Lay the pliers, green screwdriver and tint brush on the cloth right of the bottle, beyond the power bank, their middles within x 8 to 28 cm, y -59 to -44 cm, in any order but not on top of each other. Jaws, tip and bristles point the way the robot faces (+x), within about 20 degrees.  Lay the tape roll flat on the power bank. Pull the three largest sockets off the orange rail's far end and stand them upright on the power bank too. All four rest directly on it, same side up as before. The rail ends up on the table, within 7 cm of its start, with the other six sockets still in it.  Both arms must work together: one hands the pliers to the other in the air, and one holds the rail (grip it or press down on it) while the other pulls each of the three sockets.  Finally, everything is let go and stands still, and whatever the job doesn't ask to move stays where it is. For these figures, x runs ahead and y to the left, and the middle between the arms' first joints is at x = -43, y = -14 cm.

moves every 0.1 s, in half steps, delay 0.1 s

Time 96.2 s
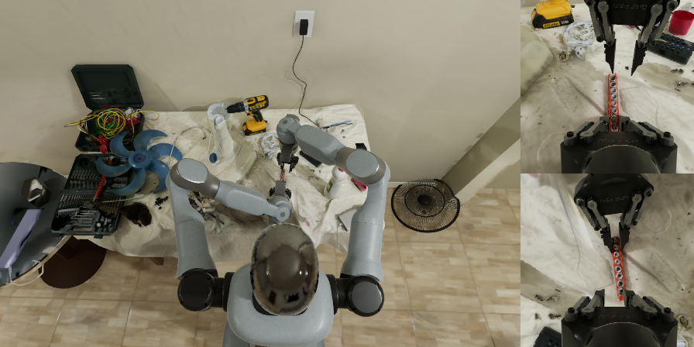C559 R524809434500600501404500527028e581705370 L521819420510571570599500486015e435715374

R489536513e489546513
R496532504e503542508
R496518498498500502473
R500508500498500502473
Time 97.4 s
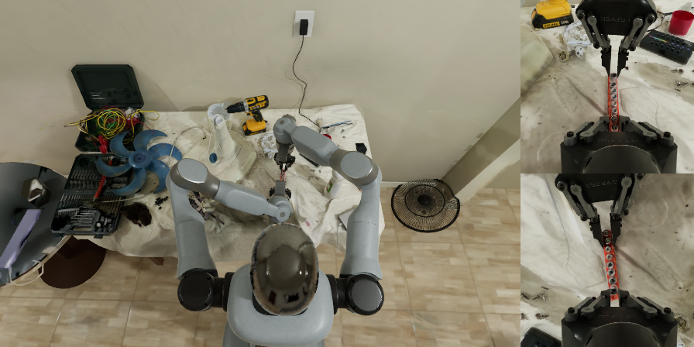C559 R523810435500600500404500527012e579710371 L521819420510571570599500486015e435715374

R500476502
R500490502
hold
hold
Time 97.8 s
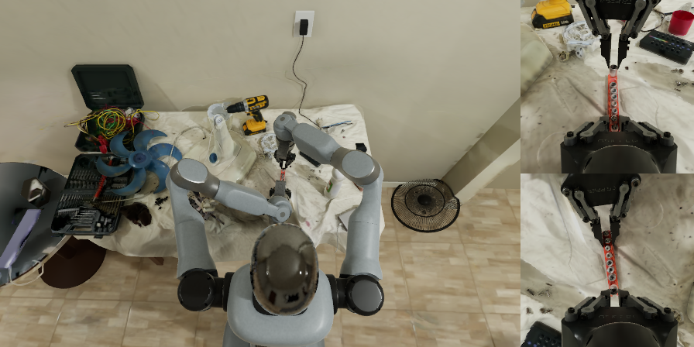C559 R522808435500600501404500527012e581707370 L521819420510571570599500486015e435715374

R517494481
R533488460500502500490
R541486450502504500490
R541490446502504498490
R544492443502504498490
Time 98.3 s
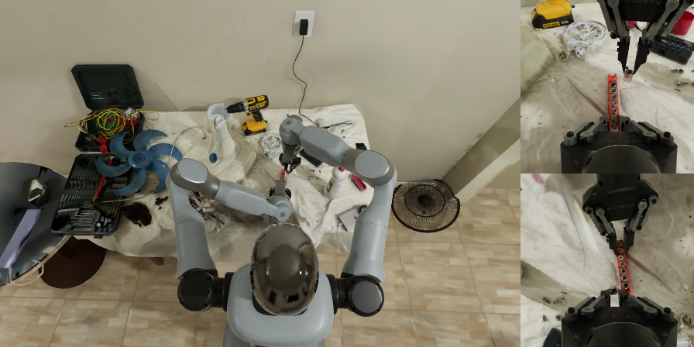C559 R530805427500600501405500530012e590703367 L521819420510571570599500486015e435715374

R542490442
R544490443502504500490
R543492445502506498490
R543494445502508498490e544466463
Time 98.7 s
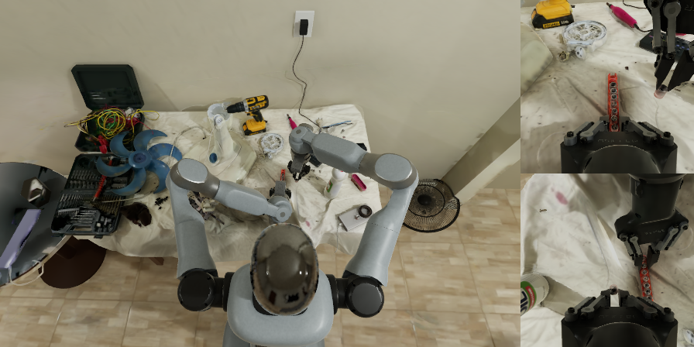C559 R538803416501600503406500534012e602698360 L521819420510571570599500486015e435715374

R543494447502508498490e543466461
R549494447502508498490
R547496447502508500490
R549498449500508500490
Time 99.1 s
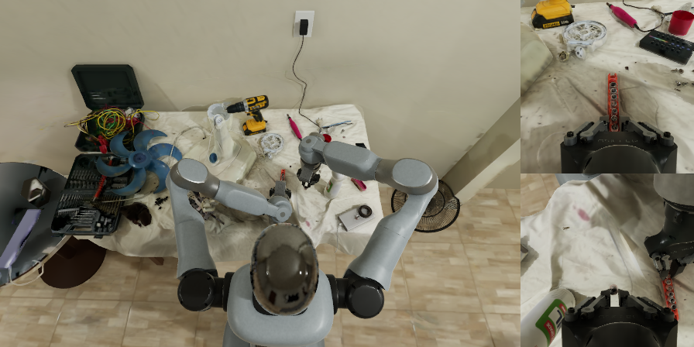C559 R548802406502600504408500539012e611693352 L521819420510571570599500486015e435715374

R549498451500508500490
R553500453500508500490
R555500453500508500490e543486451
R557500455500508498490e541486450
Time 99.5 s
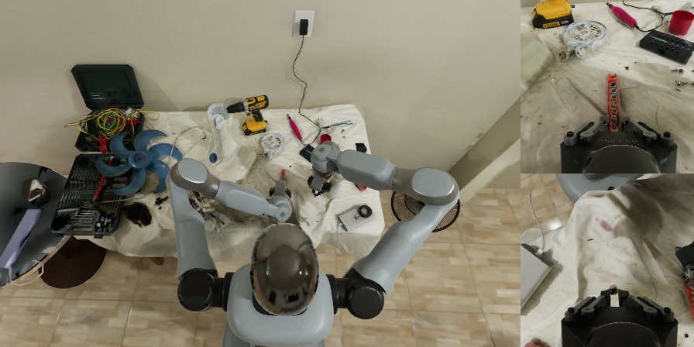C559 R558802396502600504411500545012e621692343 L521819420510571570599500486015e435715374

R557500457500508500490
R559502460498506500490
R560502462498506500490
R560500464498506502490
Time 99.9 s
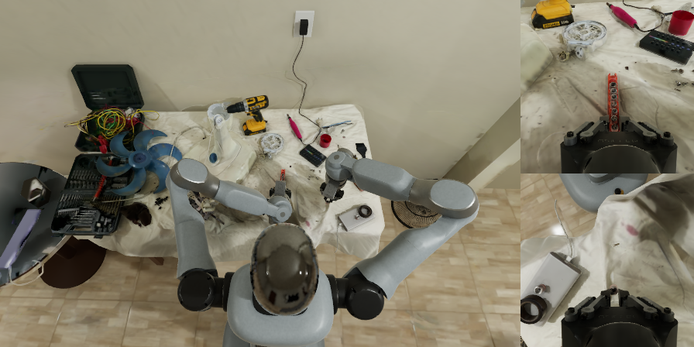C559 R569801389502600504413500549012e630692333 L521819420510571570599500486015e435715374

R560502464
R562502468498504502490e534504442
R560502466496504502490e530502444
R560502472
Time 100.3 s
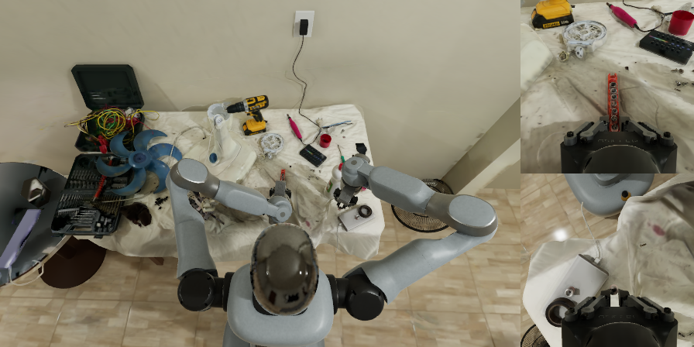C559 R582801382501600502414500551012e638695322 L521819420510571570599500486015e435715374

R560506472496504502490
R541522479
R527536488
R508536493e500500502
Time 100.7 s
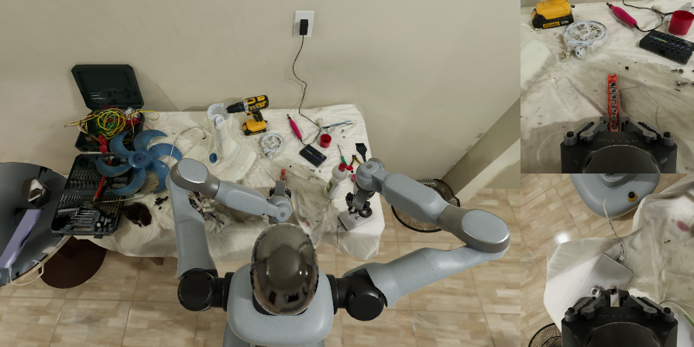C559 R591805379500600501415500553012e643698315 L521819420510571570599500486015e435715374

R500532492e495496510
R502516498498500500516
R502506498498500500516
R500502500500500500514
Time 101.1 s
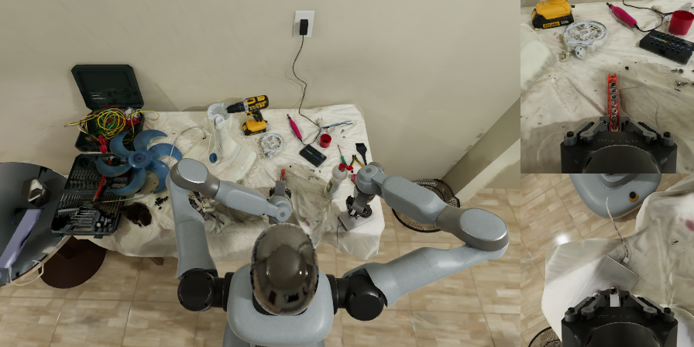C559 R591808378500600500415500553024e643698315 L521819420510571570599500486015e435715374

hold
hold
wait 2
R500486500
R500470500
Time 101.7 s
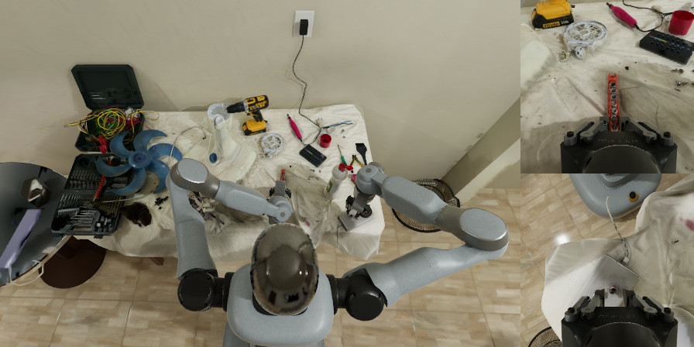C559 R591808378500600499415500553028e643698315 L521819420510571570599500486015e435715374

R502462502
R500462502
R498476502
R498490504e494488498
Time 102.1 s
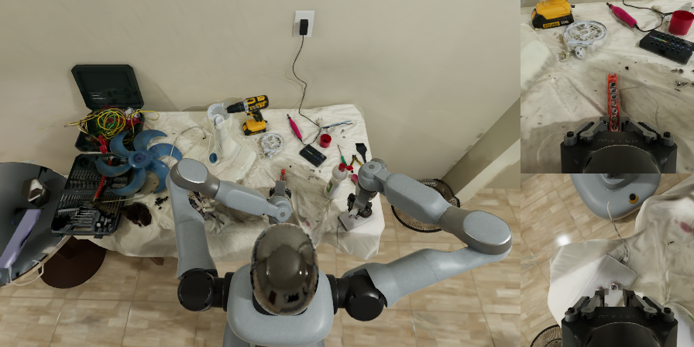C559 R591802378500600500415500553028e643696313 L521819420510571570599500486015e435715374

Re494488502
hold
hold
hold
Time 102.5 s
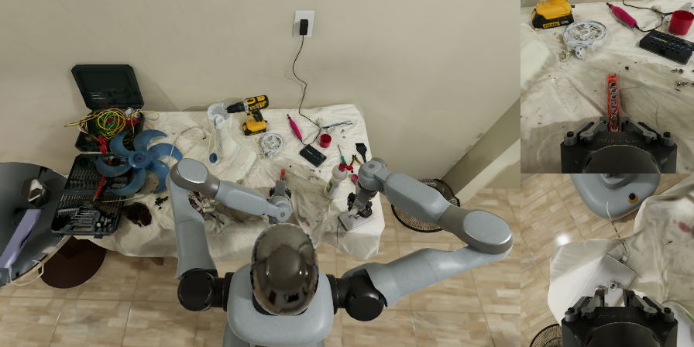C559 R591802378500600499415500553028e641694315 L521819420510571570599500486015e435715374

hold
R475498510502500498500
R451498521
R434500526504496498500
R436502528
R434502528502498498500
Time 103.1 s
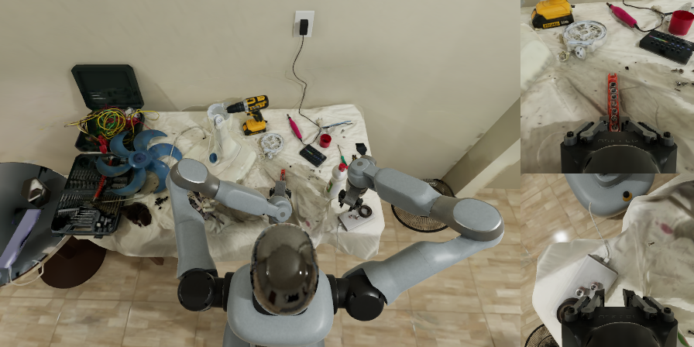C559 R579801382500600502415499552028e635690323 L521819420510571570599500486015e435715374

R436502530502498496500
R438502534
R440502536502496498500
R441504542
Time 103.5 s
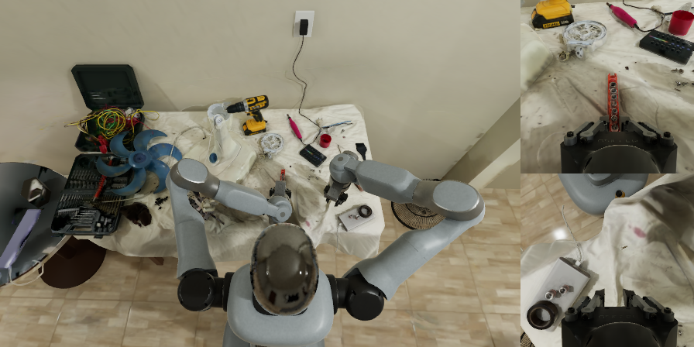C559 R567801389502600503414500551028e625686335 L521819420510571570599500486015e435715374

R441504542502496500500
R445506547500496500500
R445506547498496502500e441496550
R447508549498496502500e441500548
